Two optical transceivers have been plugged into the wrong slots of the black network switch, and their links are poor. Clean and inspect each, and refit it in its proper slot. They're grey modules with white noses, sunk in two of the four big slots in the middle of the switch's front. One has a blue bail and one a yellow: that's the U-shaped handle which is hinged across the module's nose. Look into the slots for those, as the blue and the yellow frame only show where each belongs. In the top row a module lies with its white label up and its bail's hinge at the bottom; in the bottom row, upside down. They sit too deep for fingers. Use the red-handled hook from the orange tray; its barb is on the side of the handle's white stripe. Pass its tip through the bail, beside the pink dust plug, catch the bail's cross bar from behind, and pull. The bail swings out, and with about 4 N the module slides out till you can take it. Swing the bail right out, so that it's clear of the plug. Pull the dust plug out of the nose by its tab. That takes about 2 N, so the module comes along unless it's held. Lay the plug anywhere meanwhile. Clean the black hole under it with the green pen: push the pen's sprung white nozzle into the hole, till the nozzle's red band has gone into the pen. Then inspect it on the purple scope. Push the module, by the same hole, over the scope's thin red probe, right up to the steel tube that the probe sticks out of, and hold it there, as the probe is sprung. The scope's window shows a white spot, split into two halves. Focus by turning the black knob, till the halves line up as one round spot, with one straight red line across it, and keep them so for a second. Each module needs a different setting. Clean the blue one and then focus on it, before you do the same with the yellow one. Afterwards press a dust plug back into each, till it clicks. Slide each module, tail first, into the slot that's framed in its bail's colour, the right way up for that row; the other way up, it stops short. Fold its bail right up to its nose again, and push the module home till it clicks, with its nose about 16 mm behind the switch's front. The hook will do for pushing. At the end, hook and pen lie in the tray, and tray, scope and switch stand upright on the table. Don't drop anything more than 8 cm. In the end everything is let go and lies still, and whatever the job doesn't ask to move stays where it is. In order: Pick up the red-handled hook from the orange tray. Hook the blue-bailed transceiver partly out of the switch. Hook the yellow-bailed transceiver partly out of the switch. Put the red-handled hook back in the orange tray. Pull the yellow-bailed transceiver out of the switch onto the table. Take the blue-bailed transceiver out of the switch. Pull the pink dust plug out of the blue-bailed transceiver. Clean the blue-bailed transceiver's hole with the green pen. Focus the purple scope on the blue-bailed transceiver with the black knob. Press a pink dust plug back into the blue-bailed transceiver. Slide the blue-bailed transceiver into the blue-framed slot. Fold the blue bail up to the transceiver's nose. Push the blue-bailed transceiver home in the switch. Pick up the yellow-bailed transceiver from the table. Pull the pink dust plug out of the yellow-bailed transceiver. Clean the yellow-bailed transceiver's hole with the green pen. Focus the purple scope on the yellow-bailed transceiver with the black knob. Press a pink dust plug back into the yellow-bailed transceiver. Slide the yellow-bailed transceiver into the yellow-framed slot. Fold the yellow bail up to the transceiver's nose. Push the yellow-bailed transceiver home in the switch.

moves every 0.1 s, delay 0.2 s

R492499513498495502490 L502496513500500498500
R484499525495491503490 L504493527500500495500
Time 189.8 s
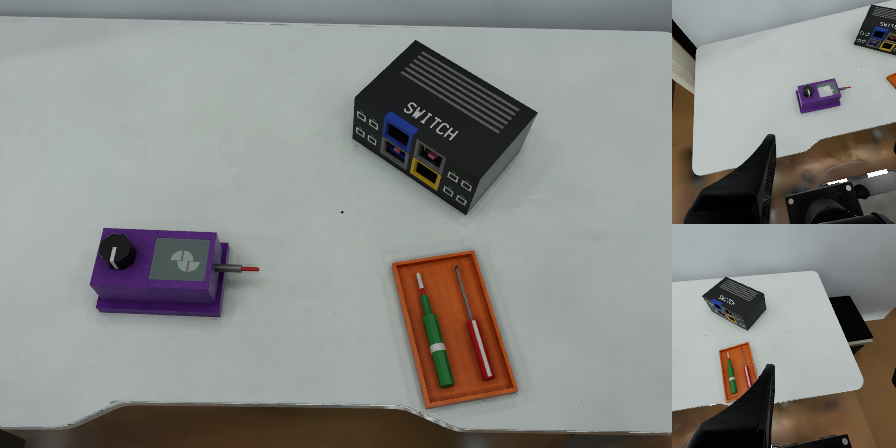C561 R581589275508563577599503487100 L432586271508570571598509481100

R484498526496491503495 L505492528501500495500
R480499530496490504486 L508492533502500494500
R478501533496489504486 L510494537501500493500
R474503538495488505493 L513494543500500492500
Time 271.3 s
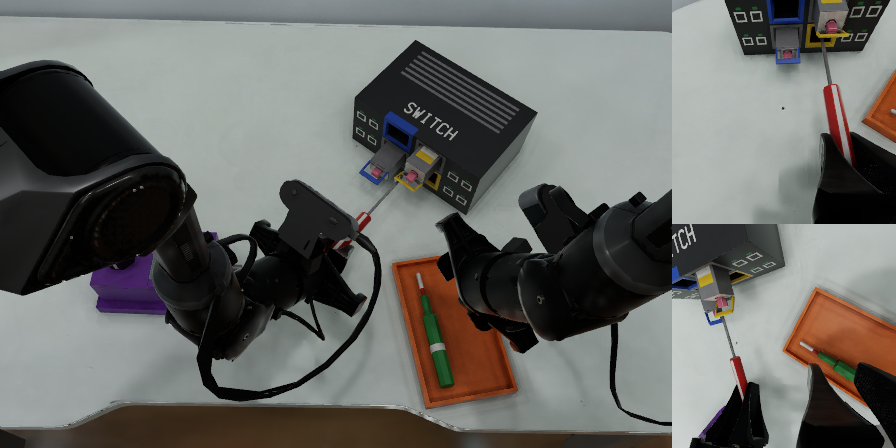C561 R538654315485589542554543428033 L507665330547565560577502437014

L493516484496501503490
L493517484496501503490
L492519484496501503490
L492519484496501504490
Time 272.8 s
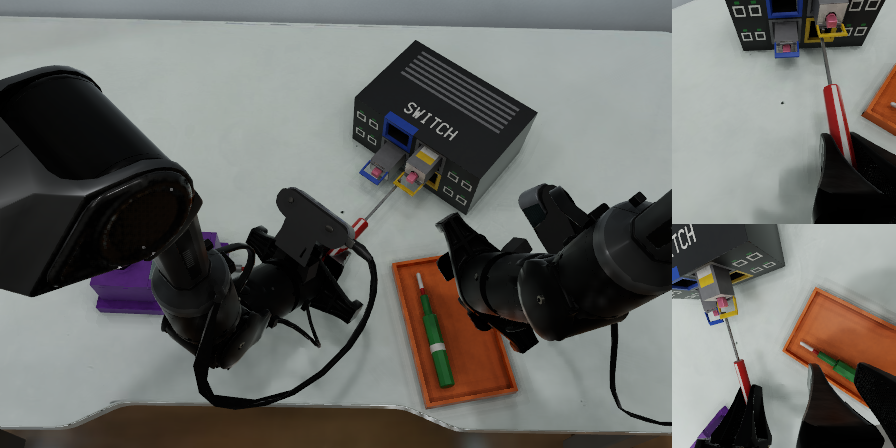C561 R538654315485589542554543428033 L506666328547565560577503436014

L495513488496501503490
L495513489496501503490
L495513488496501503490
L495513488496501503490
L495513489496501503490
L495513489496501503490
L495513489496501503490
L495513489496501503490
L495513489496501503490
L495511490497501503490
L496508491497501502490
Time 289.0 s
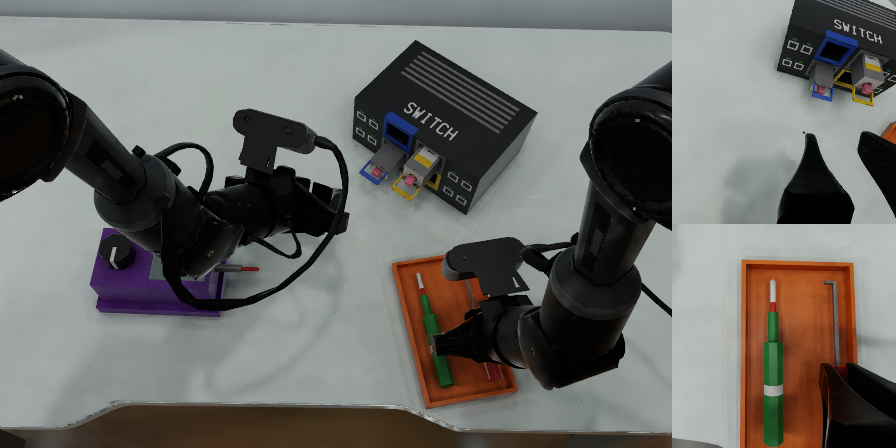C561 R546672307495592539598498517013 L507653344549565558584482449043

R494504503 L536496508508508508500
R495501503 L537495505507508508500
R495499503 L538495504507508508500
R495499503501500502515 L533502508505506505500
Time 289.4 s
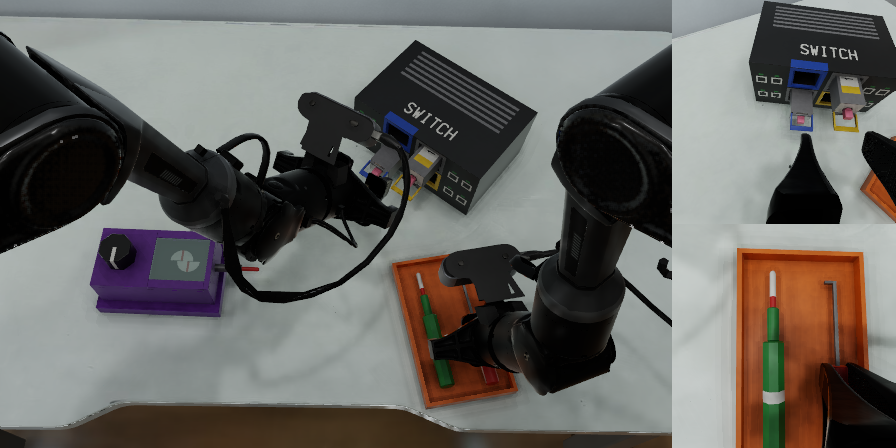C561 R546674308494592540599499517013 L518652347549564559580493441045

R496499502501500502515 L528510513503504503500
R497487502501500502512 L515510511
R498475501 L506506506
R491470495500498501500 L501502501
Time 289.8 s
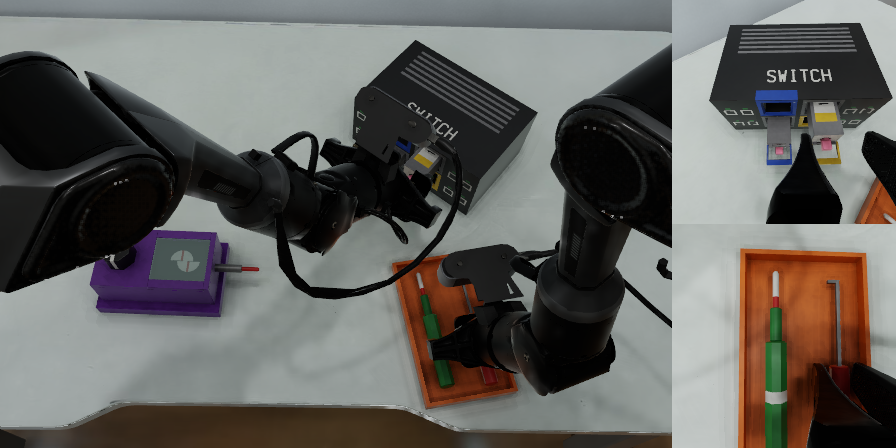C561 R545674308493591540598500518027 L528654350549564559577499436045

R488473486498497500500
R488481482496497499500
R489488482496497500500 L500498501
R490493483497497500500 L500498501
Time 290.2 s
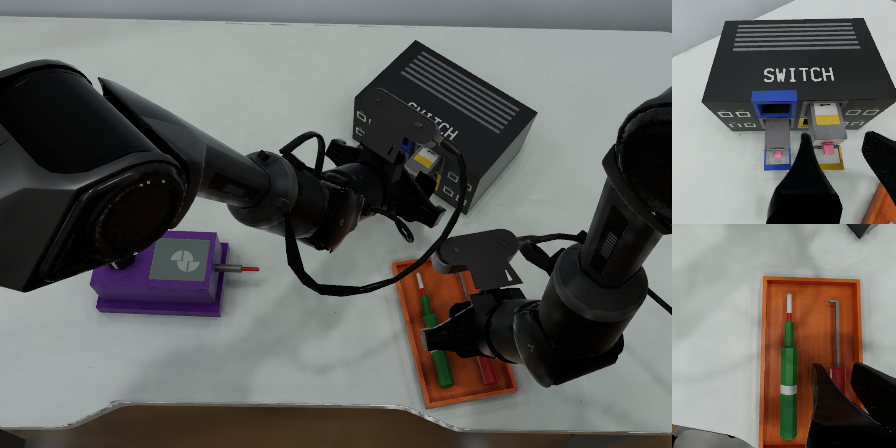C561 R541665307490591541598501521027 L528655350549564559577499436045

R491496484497497500500
R492497486497498500500
R494497488
R495497489498499501500
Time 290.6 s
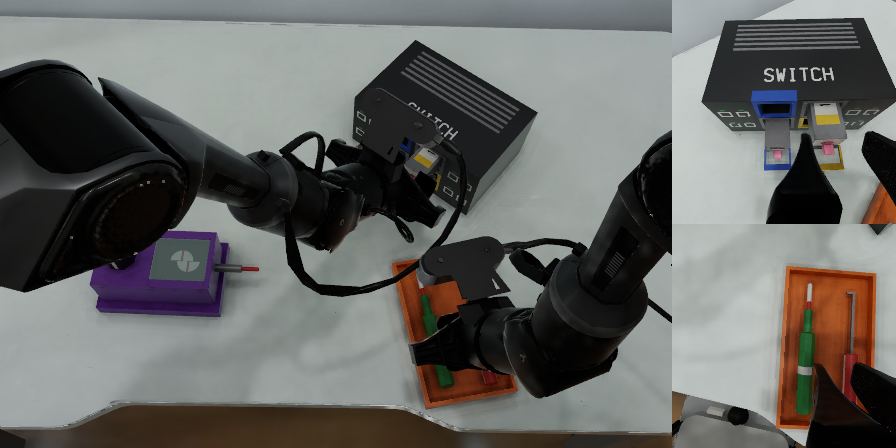C561 R537663303488592538597502525027 L528655350549564559577499436045

R495497490
R495497490498499501500
R494497491
R497497493
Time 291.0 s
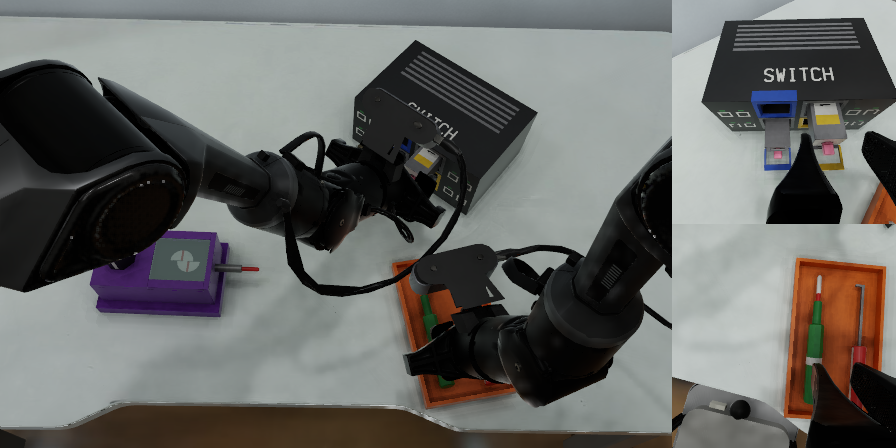C561 R536663301488592537596502527027 L528655350549564559577500436045

R499498495
R500498496
R500498496
R500498496
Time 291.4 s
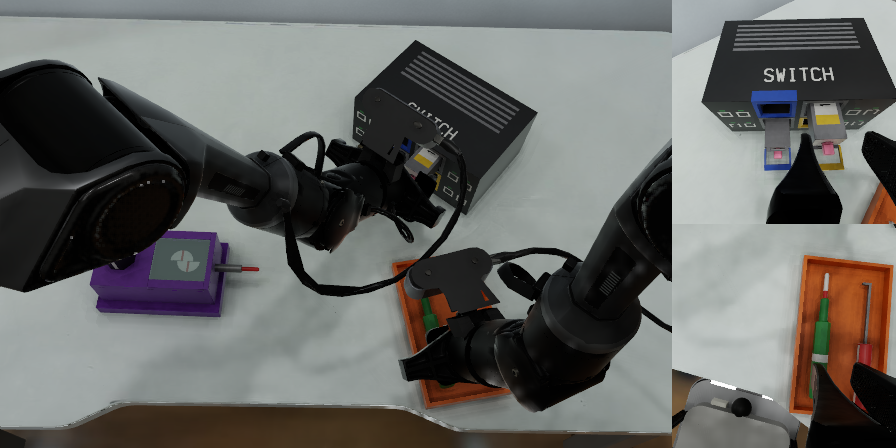C561 R535663300487592536596503528027 L528655350549564559577500436045

R500498496
R500498496
R500498496
R500499497
R501499498
R501499498
R501499498
R501499498
R501499498
R501499498
hold
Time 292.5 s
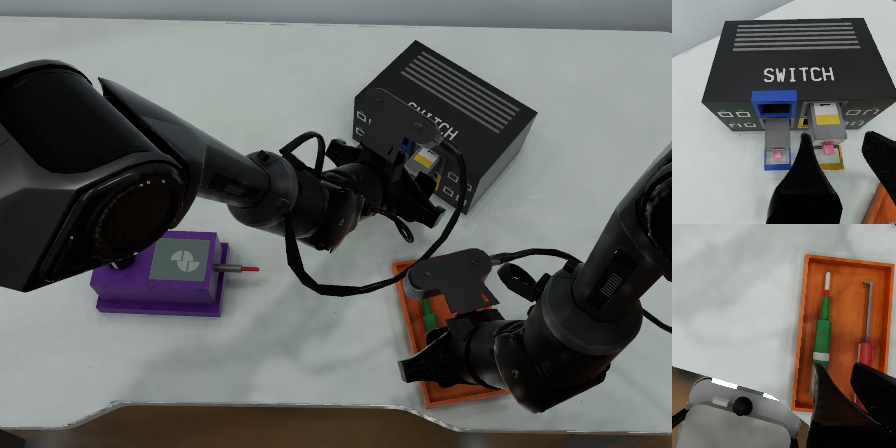C561 R535663300487592536596503528027 L528655350549564559577500436045

hold
L503504505
L505508508
L506511509500499500500
L503516507
L500517505498499502495
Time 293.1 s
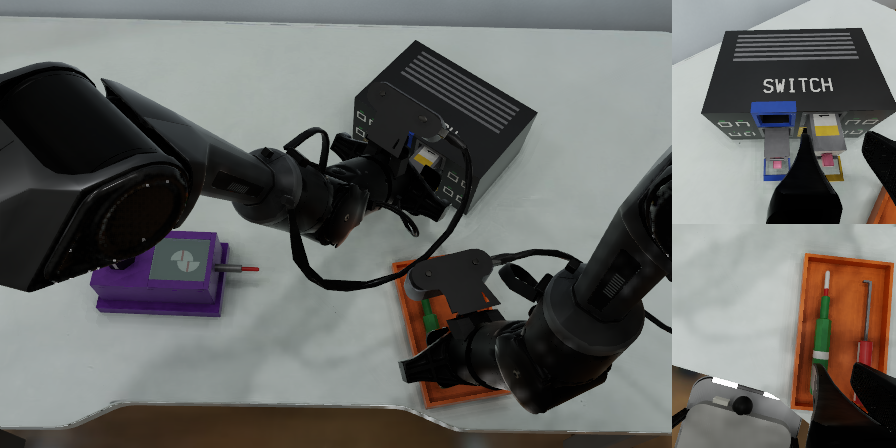C561 R535662299487593536596503528027 L530654352550562560577500436045

L500515505498499502495
L499514505
L499514506
L499514505
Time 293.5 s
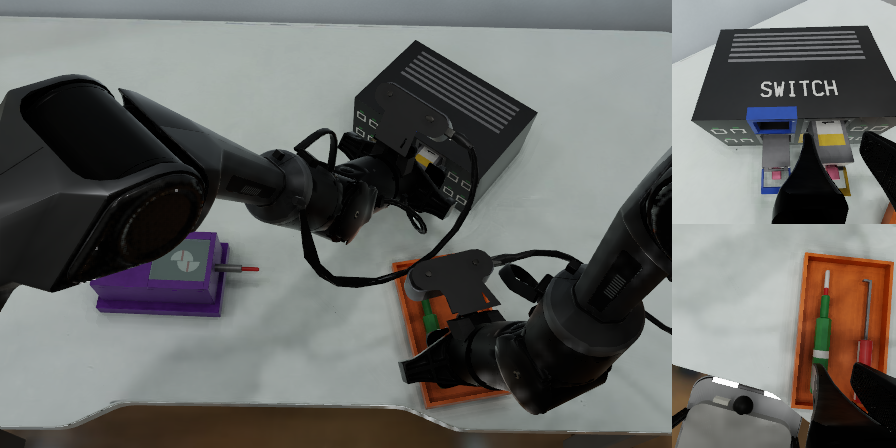C561 R535662299487593536596503528027 L532656354550563560577500436042

L498512503
L497510501
L496509500
L496509500
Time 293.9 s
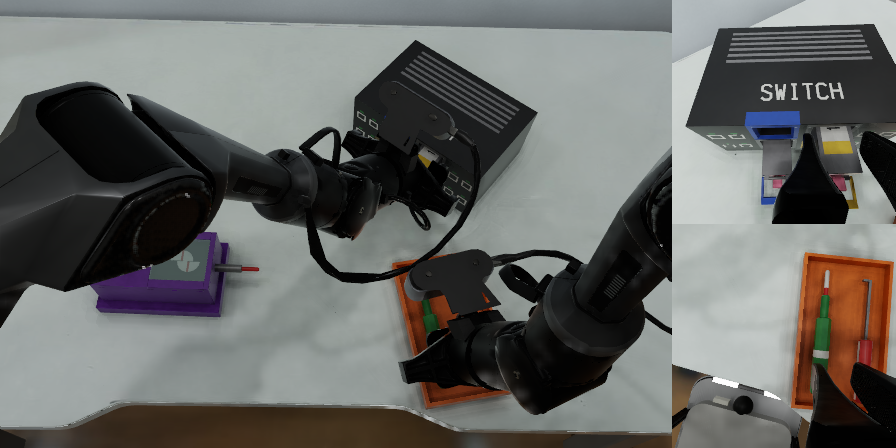C561 R535662299487593536596503527027 L533658356550563560577500436042

L496508499
L497506499
L498505499
L498505499
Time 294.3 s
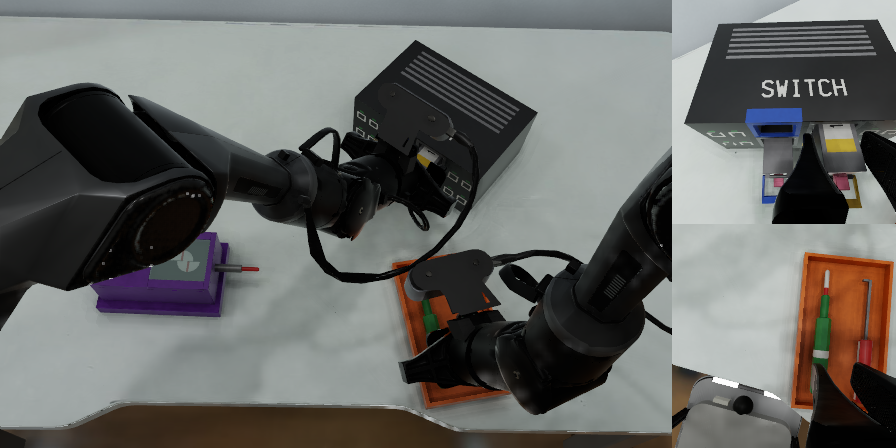C561 R535662299487593536596503527027 L532659356549563560577500437041

L498505499
L498505499
L498505499
L498505499
L498504500
L499502500
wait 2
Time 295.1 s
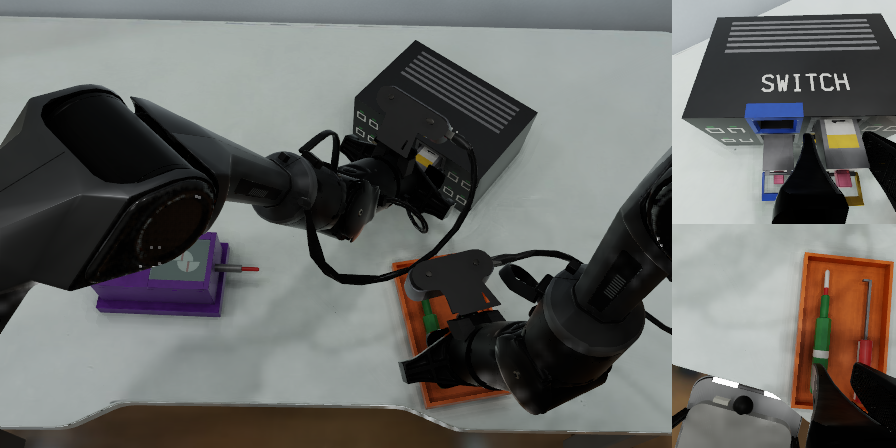C561 R535662299487593536596503527027 L532660355549564559577500437041

hold
L500500500500500500460
L500500500500500500460
L500500500500500500471
L500500500500500500471
